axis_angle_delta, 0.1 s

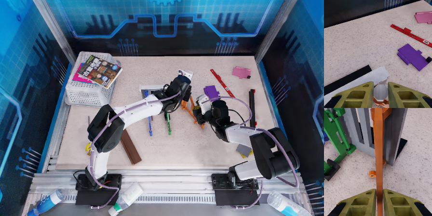R 335 -149 96, 71 50 -50, 57 -82 0, 6. L 409 -93 189, 75 -39 -53, -45 -89 2, 14. Camera -151 12 970, 49 1 -87, 0 -100 -1

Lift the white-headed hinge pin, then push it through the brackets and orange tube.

right position: 0.0 0.0 0.0; gripper: 0.0
left position: 0.1 -0.2 -1.4; rotation: 0.62 0.65 -0.44 1.1; gripper: 1.1
